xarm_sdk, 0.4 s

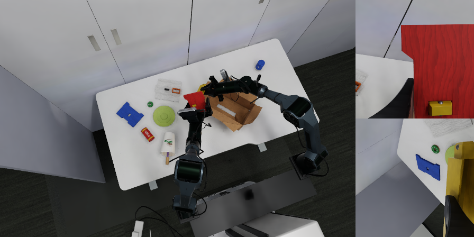R 477 35 242, 36 74 -57, -65 -24 -72, 17. L 412 94 292, 86 -44 -25, -28 -83 49, 89. Camera 48 321 1455, 26 -9 -96, -32 -95 0
right.set_servo_cartesian([477.3, 35.2, 241.6, -128.0, 23.1, -43.2])
right.set_gripper_position(147)
left.set_servo_cartesian([412.0, 93.5, 291.6, 117.0, -56.6, 40.1])
left.set_gripper_position(756)

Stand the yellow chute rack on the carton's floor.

right.set_servo_cartesian([483.6, 28.7, 241.3, -127.9, 23.0, -44.6])
right.set_gripper_position(0)
left.set_servo_cartesian([388.0, 106.6, 297.9, 117.5, -56.9, 39.6])
left.set_gripper_position(827)
